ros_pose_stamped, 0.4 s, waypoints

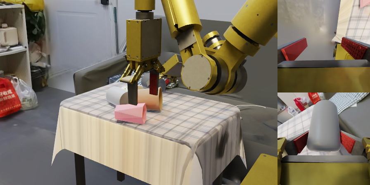R 697 -78 31, 74 -7 -67, -35 -89 -28, 71. L 407 436 166, 0 1 -100, 1 -100 -1, 83. Camera -19 1060 428, 55 -78 -31, -82 -58 0
right_pose: {position: {x: 0.6971, y: -0.0780, z: 0.0313}, orientation: {x: -0.887, y: 0.222, z: -0.400, w: 0.059}}
right_gripper: {position: 0.0706}
left_pose: {position: {x: 0.4075, y: 0.4361, z: 0.1663}, orientation: {x: -1.000, y: -0.006, z: 0.001, w: 0.003}}
left_gripper: {position: 0.0830}

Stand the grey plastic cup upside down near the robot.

right_pose: {position: {x: 0.6953, y: -0.0779, z: 0.0375}, orientation: {x: -0.887, y: 0.222, z: -0.400, w: 0.060}}
right_gripper: {position: 0.0645}
